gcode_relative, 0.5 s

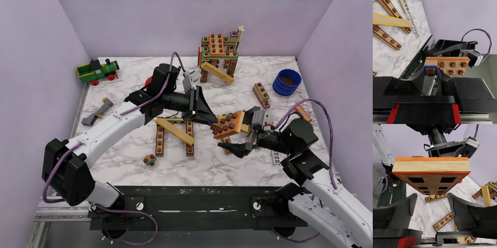R 189 -80 258, 31 95 0, 94 -31 13, 85. L 228 -36 270, 0 -94 -34, -26 -33 91, 31. Camera -107 49 848, 48 -1 -88, -1 -100 0

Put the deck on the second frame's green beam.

T1 G91 G1 X2.3 Y6.7 Z-1.9 A-0.2 B0.1 C-0.1 S86.3
T2 G91 G1 X0.0 Y0.0 Z0.0 A0.1 B-0.1 C0.2 S0.0
